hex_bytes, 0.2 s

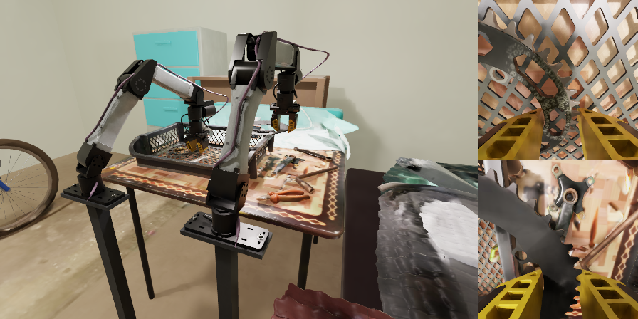R 160 215 830, 5 99 12, 94 -1 -33, 33. L -186 350 988, 1 100 0, 91 -1 -40, 34. Camera 373, 0 37 93, 100 1 0

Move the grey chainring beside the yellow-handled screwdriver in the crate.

800800800800800800FFF8027F17F380480582E7FB
